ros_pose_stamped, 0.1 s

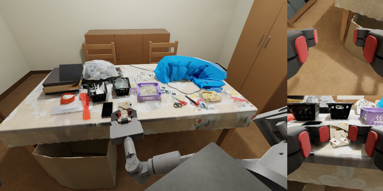R 805 -287 21, 93 -31 -21, -32 -95 0, 25. L 693 445 3, 72 5 -69, 2 -100 -5, 106. Base. Head -32 36. Camera 123 -30 683, 68 -43 -59, -53 -85 1
right_pose: {position: {x: 0.8050, y: -0.2869, z: 0.0208}, orientation: {x: 0.767, y: -0.127, z: 0.621, w: 0.102}}
right_gripper: {position: 0.0248}
left_pose: {position: {x: 0.6926, y: 0.4448, z: 0.0029}, orientation: {x: -0.920, y: 0.001, z: -0.391, w: 0.028}}
left_gripper: {position: 0.1060}
base: {forward: 0.0000, left: 0.0000, turn_left: 0.000}
head: {pan: -0.558, tilt: 0.623}

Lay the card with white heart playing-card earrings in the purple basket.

right_pose: {position: {x: 0.8067, y: -0.2847, z: 0.0247}, orientation: {x: 0.768, y: -0.128, z: 0.620, w: 0.097}}
right_gripper: {position: 0.0155}
left_pose: {position: {x: 0.6925, y: 0.4449, z: 0.0029}, orientation: {x: -0.920, y: 0.001, z: -0.391, w: 0.027}}
head: {pan: -0.557, tilt: 0.623}
